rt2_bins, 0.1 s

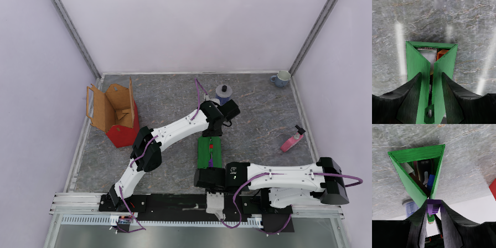R 101 -69 138, 27 22 -94, 2 97 23, 17. L 282 -76 120, 43 1 -90, 4 -100 1, 28. Camera -153 -5 970, 50 4 -87, 2 -100 -4

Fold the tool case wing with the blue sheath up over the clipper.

0 130 128 128 128 128 128 220 128 128 128 128 128 128 183
